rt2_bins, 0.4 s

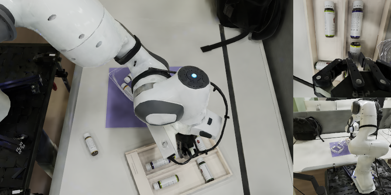R 626 -124 39, 2 -12 -99, -38 92 -12, 23. Camera 525 -445 878, -1 53 -85, 100 2 0

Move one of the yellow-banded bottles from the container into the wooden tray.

0 127 128 122 129 128 127 254
